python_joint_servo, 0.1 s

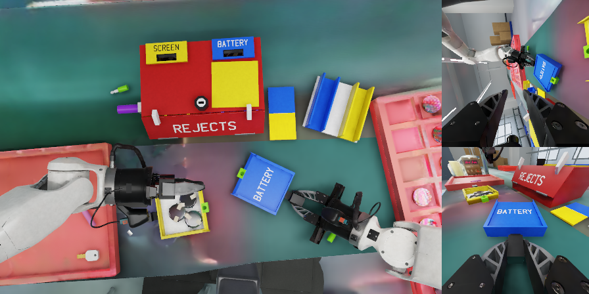R joints -7 -31 -70 -106 47 -37 -13, 252 -140 12, 37 78 -50, 90 -43 0, 22. L joints 7 -21 40 -103 62 -27 47, 289 84 171, 0 -98 -21, 12 21 -97, 30. Camera 301 -1 868, 9 5 -99, 0 -100 -5
right.servo_j([-0.116, -0.532, -1.225, -1.851, 0.824, -0.653, -0.230])
right.gripper.move(0.022)
left.servo_j([0.117, -0.359, 0.700, -1.790, 1.075, -0.469, 0.829])
left.gripper.move(0.030)

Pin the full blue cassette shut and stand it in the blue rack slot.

right.gripper.move(0.006)
left.servo_j([-0.017, -0.275, 0.669, -1.868, 1.113, -0.560, 0.669])
left.gripper.move(0.031)
